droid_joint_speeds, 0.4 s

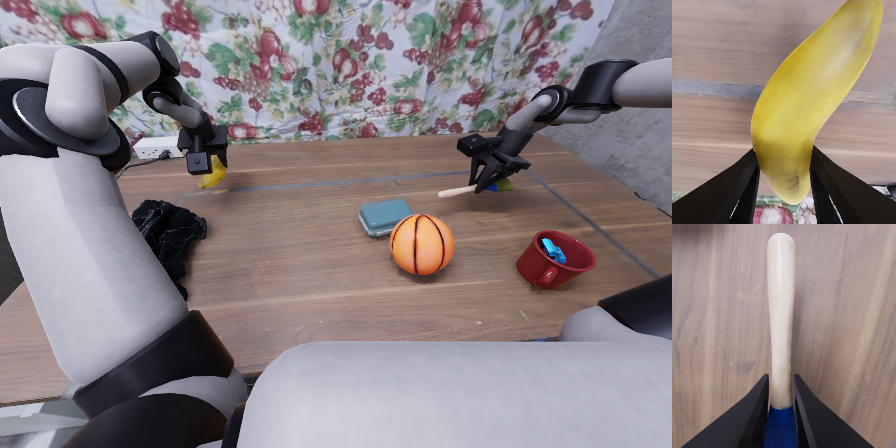R joints 27 142 42 -105 56 -10 -73, 512 -265 82, -9 25 -96, 96 26 -2, 18. L joints 48 162 51 -56 -20 -72 -14, 599 366 86, 23 6 -97, -21 98 1, 35. Torso joints 559. Base. Camera 64 61 416, 70 0 -72, 0 -100 0

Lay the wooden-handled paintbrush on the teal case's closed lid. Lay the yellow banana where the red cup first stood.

[-0.18, 0.04, 0.12, -0.33, 0.17, 0.30, 0.04, 1.00, -0.51, -0.85, 0.19, -1.21, 0.00, 0.18, -0.64, 1.00, 0.000, 0.000, 0.000, -0.004]
